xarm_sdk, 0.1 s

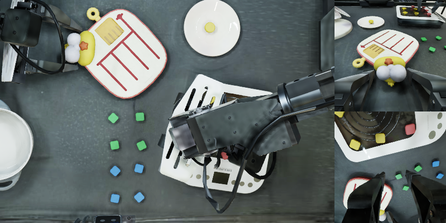R -135 -109 74, 0 1 -100, -92 38 0, 31. L -10 59 18, -14 -87 -46, -99 14 4, 55. Camera -114 -1 884, 0 -11 -99, 0 -99 11
right.set_servo_cartesian([-135.3, -109.1, 74.3, 179.8, 0.7, -112.5])
right.set_gripper_position(417)
left.set_servo_cartesian([-10.3, 58.5, 18.4, 175.3, -62.2, -93.7])
left.set_gripper_position(755)

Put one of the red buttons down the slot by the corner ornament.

right.set_servo_cartesian([-158.0, -133.9, 76.7, 179.9, 0.3, -105.6])
right.set_gripper_position(426)
left.set_servo_cartesian([-10.1, 58.7, 18.6, 175.3, -62.2, -93.7])
left.set_gripper_position(194)
